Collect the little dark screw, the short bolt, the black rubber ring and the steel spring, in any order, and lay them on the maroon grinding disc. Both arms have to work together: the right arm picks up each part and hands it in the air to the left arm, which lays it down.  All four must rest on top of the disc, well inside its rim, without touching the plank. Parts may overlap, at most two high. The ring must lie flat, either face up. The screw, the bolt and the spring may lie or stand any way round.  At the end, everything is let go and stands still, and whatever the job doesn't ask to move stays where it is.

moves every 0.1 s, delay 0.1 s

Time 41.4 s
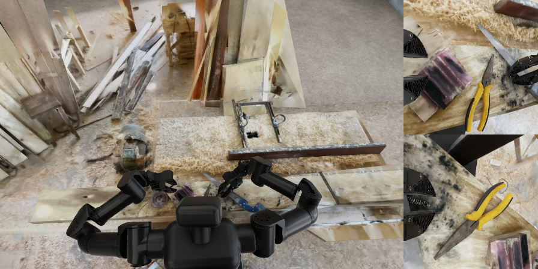C555 R517826366450580467445500584020e607753327 L452808371552585511503511401025e367757301

L535503505503501489500
L523503504502500493500
R500500500500500500479 L519503502501501494500
R500500500500500500479 L518503504502501495500
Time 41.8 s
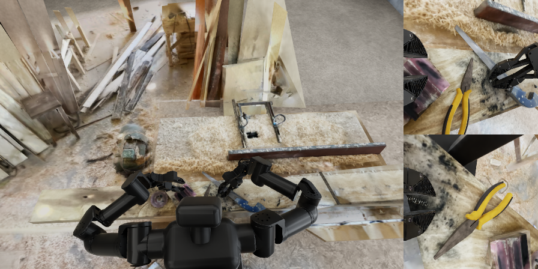C555 R517826366449580467445500584013e607753327 L465808373563577514503515401025e371764301

R500500500500500500487 L517503503501500496500
R500500500500500500493 L514502501501500496500
R500500500500500500493 L511501502501500497500
R500500500500500500493 L509502502501500498500
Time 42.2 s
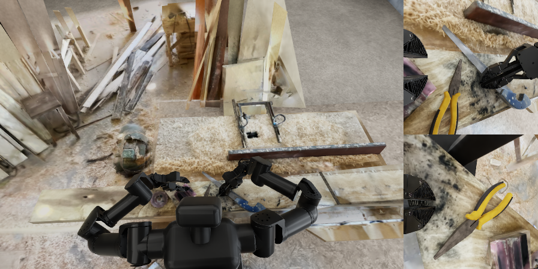C555 R517826366449580467445500584007e607753327 L471809374567573515504516401025e373768302

L508501502501500498500
L507501502
L507502501500500498500
L507501502501500498500
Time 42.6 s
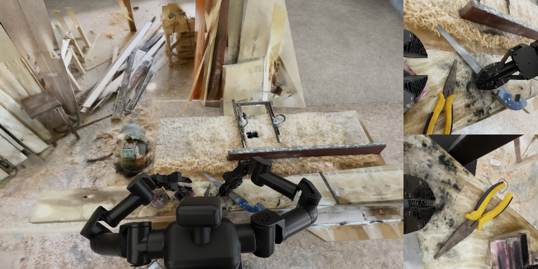C555 R517826366449580467445500584007e607753327 L473810374568572515504517402025e375769302

L505501501
L502500500
hold
hold
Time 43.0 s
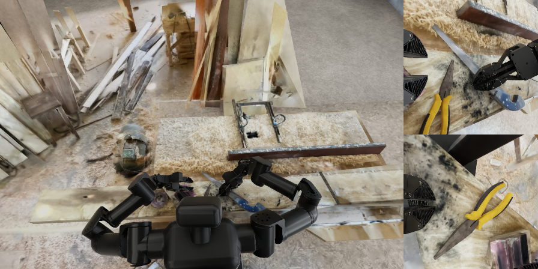C555 R516826366449580467445500584007e607753327 L475810375569571515504517402025e376771302

hold
R498500498 L501500501
R495500496 L502500501
R493499494 L504500501
R492499494 L505500501
R493489495 L506500500
R494479497 L506500500
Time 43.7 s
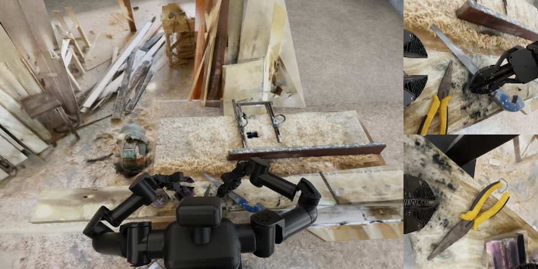C555 R514825364449580467445501584007e607752327 L476810375569571516504517402025e377771303

R491469504502504502493 L506500500
R487465509503509503493 L505500501
R491476506502506502493 L503500500
R487481508503508503493 L503500500
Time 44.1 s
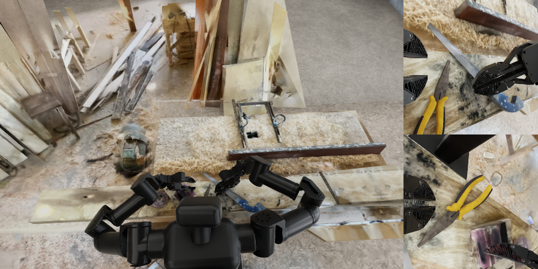C555 R509814365445579472452497588007e609749326 L478810375569571516504518402025e378772304

R480480512504514504493 L505500501
R475480512504515505493 L506500501
R472484511504514505493 L506500500
R472489509504513505493 L505501500
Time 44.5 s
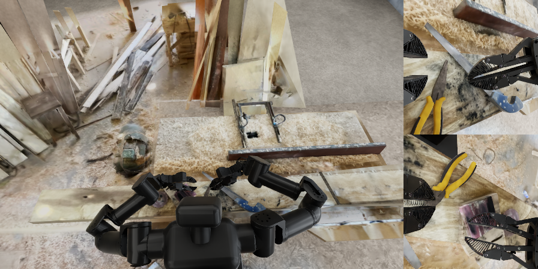C555 R502808371437576487470491595007e609749326 L480810375569571516504518402025e379773305

R474492506503511504493 L505500500
R479495504502509503493e492515503 L504500501
R487497501501504502493e494512501 L502499501
R489498500501503502493 L502500500
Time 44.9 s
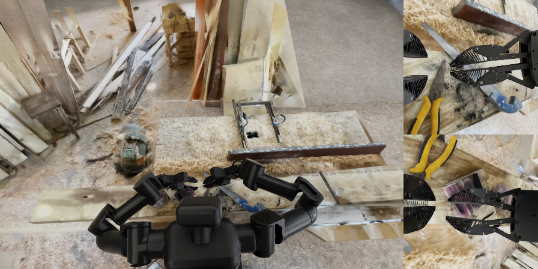C555 R492805373432573500485486598007e606753328 L481810375569570515504518402025e380774306

R489500502501504501493
R488499499501503502493 L502500500
R490499500501503502493 L502499501
R493499500 L502500501
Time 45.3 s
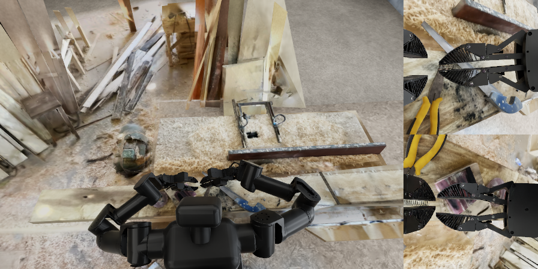C555 R488805374430572505490484598007e605755328 L482811375569571516504517402025e380774306

R493499500500502501493
R492499501501503501493 L501500500
R492499500501503501493
R494499499 L501500500
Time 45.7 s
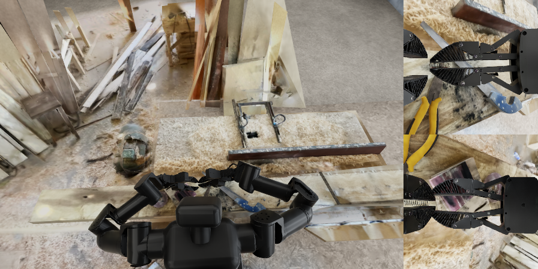C555 R486805375430571508494483598007e603757329 L482811375569571515504518402025e380774307

R498499499
hold
hold
hold
L502500500500500499490
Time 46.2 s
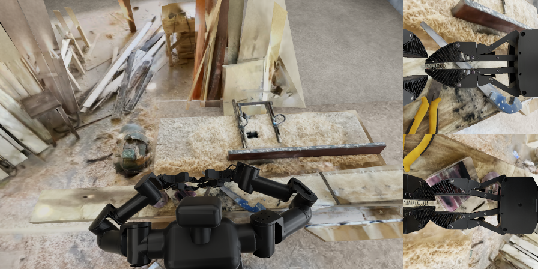C555 R485805375430570509495483598007e603758329 L482811375569571516504518402025e380774307

L504500500500500499490
L503501500500500500476
L500501500500500500481
L499500501500500500489
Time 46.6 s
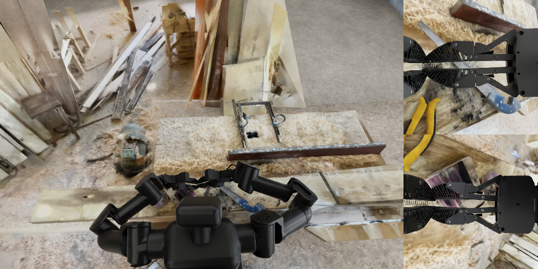C555 R485805375430570509495483598007e603758329 L483811375570570516504518402009e381775307

L500500500499500500493
L500500500499500500493
L500501500500500500493
hold
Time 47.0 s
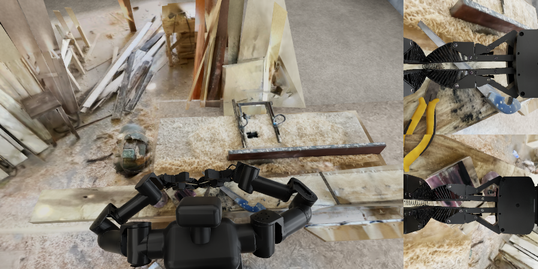C555 R485805375430570509495483598007e603758329 L483810375570570515504518402007e381775307

hold
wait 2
R500500500500500500516
R501499500500500500516
R506499500500500500531 L488498498
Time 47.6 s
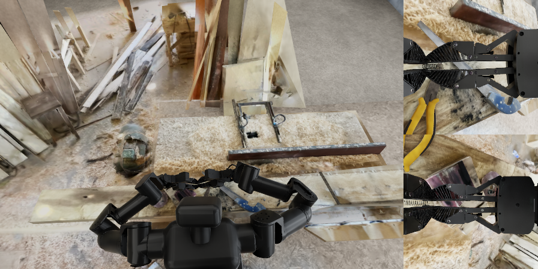C555 R485805375430571509495483598013e603758329 L483811375570570516504518402007e380774307

R510499501500500500523 L476496497499500501493
R514498501500500500515 L468495495498499503493
R517497501500500500505 L466495492498499505493
R517497501 L467496491498500505493
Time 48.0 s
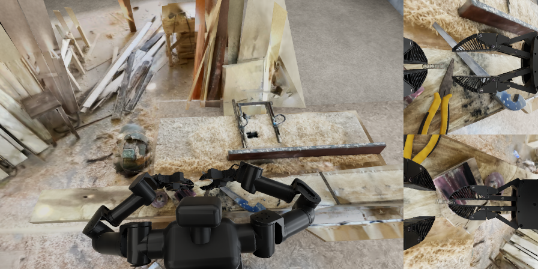C555 R489805375430571509495483598039e606755326 L474810373567573514504516401007e375770303

R516497501 L467496491497500505493
R516496501 L466497490497499505493
R516496501 L467497491498499505493
R517496501 L467499489498500505493
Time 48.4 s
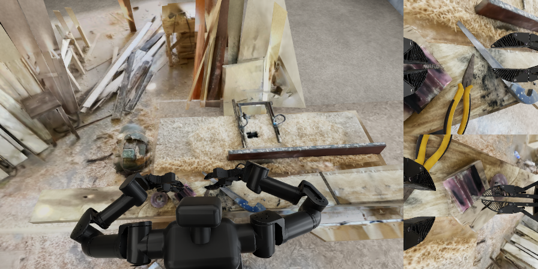C555 R496803375430571509495482598039e610751322 L460809370562578512504512401007e368760298

R517496501 L466499488497500505493
R517496502 L467500488497500505493
R517496502 L467501489497499505493
R518496502 L465503489497499505493
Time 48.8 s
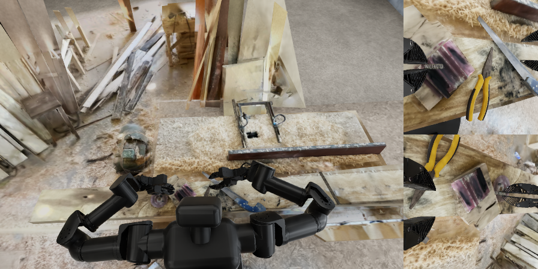C555 R502802375430570509494482598039e614746318 L446809365556582509503508400007e362746292

R517496502 L466503489497499505493
R517496503 L466506489497499506493
R516496503 L464509487496500507493e504436508
R515497502 L468509487496499505493
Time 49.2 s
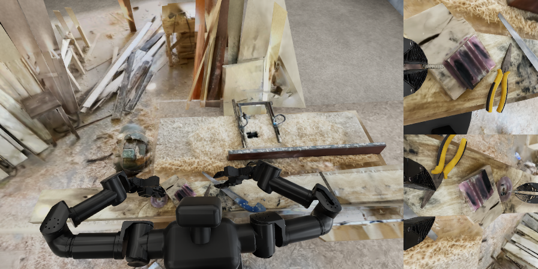C555 R510800376430570509495482598039e617741313 L431811360549587505503504400007e359717293

R510498501 L479504493498499503493
R509498501 L486507496498499503493
R508497501 L488510496499500503493
R509497502 L490510496499500502493
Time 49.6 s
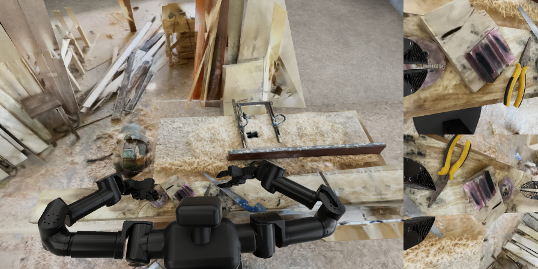C555 R513799376430571509495482598039e618738311 L425814358545589504504502400007e360710293

R507498501 L491508496
R505499501 L493506497499500501493
R504499501 L493506498499500502493
R504498501 L495505499
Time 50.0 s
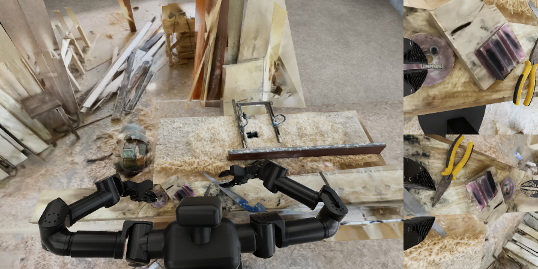C555 R515798376430571509495482598039e619736310 L421817357544590503504501400007e360710293

R504498501 L496504499499499501493
R504499501 L496504498
R504499501 L497504498
R502499500 L498502499
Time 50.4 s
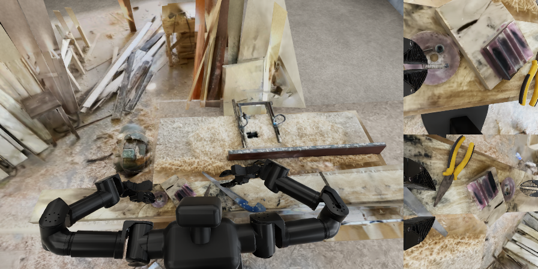C555 R517798376430571509495482598039e619735309 L419819356542591502504500400007e360710293

hold
hold
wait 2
L500505502
L500509502
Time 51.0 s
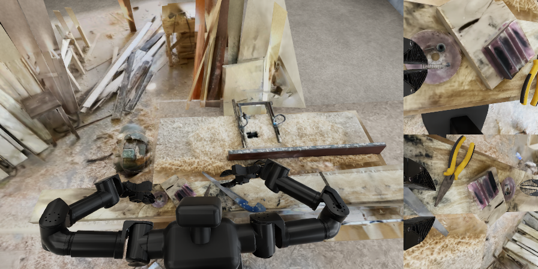C555 R517798376430571509495483598039e619735309 L419819356542591502504500400007e360711293

L501510500
L501507500
L500507500
L500507500
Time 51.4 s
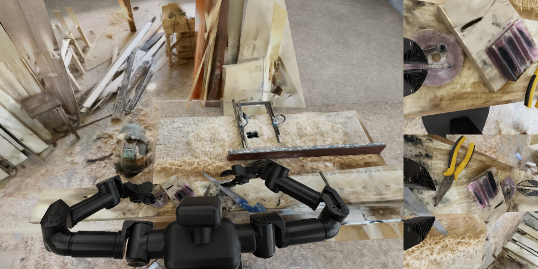C555 R517798376430571509495482598039e619735309 L419823357542591502505500400007e359715293

L501508500
L501506500
L501503500500500500515
L500501500500500501515
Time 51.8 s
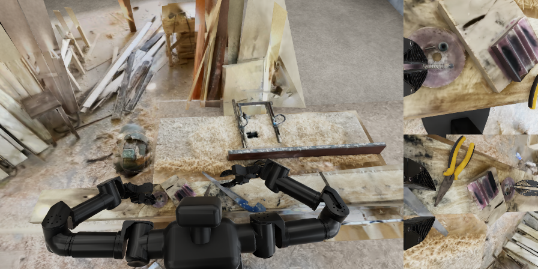C555 R517798376430571509495482598039e619735309 L419825357542591502505500400008e359718293

L501500500500500500513
L502499499500501500506
L502500499
hold
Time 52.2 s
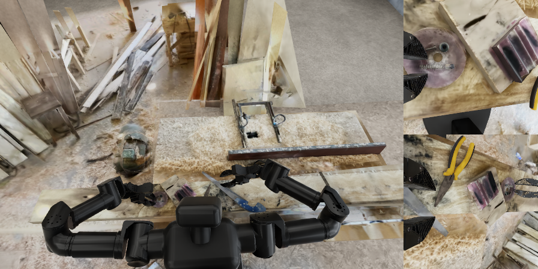C555 R517798376430571509495482598039e619735309 L419825357541591502505500400021e359718293

hold
hold
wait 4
L500490500
L500480500
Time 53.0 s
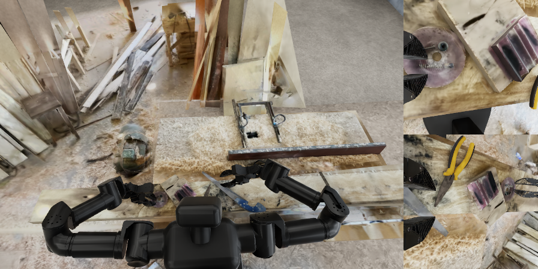C555 R517798376430571509495482598039e619735309 L419824356542591501504500400021e359715293

L499464502500500500540
L499455501500500500540
L498470502501500501534
L498491501501500501516
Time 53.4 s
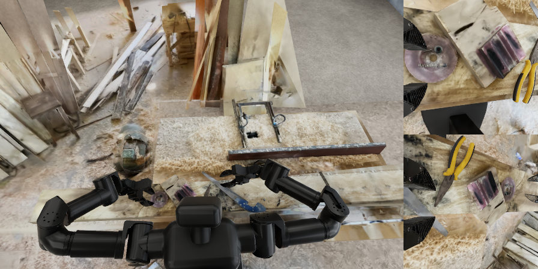C555 R517798376430571509495482598039e619735309 L419811357542591501504500400053e361704293

L499500499500500500506
hold
hold
hold
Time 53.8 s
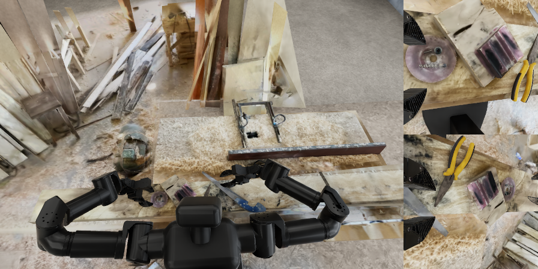C555 R517798376430571509495482598039e619735309 L419810356542591502504500400063e362702292

hold
hold
hold
hold
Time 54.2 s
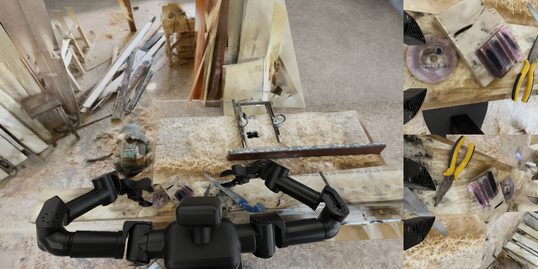C555 R517798376430571509495482598039e619735309 L419810357541591502504500400063e362702292

hold
hold
hold
hold
